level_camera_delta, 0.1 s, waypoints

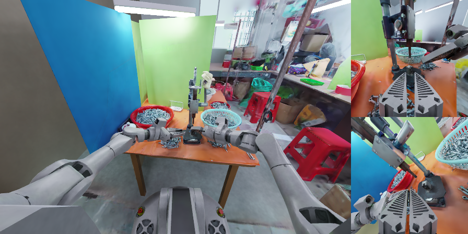R 106 467 658, -61 33 72, 66 72 23, 5. L 40 507 683, 82 30 49, 52 -1 -85, 25. Base. Camera 594, 0 50 87, 100 0 0

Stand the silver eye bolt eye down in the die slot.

R499502502502503493495 L501499500500500500501 B500500500
